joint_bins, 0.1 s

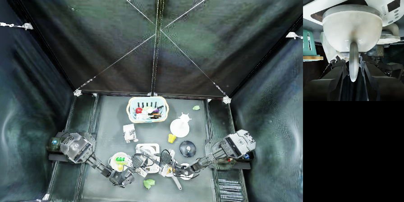R joints 27 8 39 -98 47 132, -60 -22 121, 38 81 -45, -90 43 1, 20. L joints -33 21 20 72 73 -129, -51 34 122, 75 -52 -41, 57 82 0, 29. Camera -241 30 1202, 46 -2 -89, 4 -100 4

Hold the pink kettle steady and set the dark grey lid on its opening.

129 128 128 128 129 129 155 122 125 131 128 129 128 120
